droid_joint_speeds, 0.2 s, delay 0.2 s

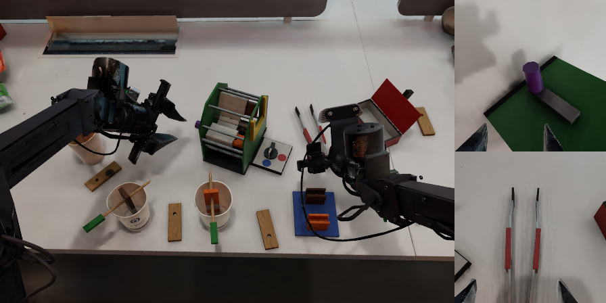R joints 18 106 56 17 5 4, 479 -158 60, 80 18 -57, 22 -98 -1, 55. L joints -6 118 91 -29 30 -63, 498 152 85, 40 -56 -73, 59 -45 67, 39. Camera 8 8 711, 57 5 -82, 4 -100 -4

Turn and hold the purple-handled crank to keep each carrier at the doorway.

[0.01, 0.00, 0.01, -0.01, 0.01, 0.00, 0.37, -0.03, 0.22, 0.28, -0.10, 0.02, -0.23, 0.55]
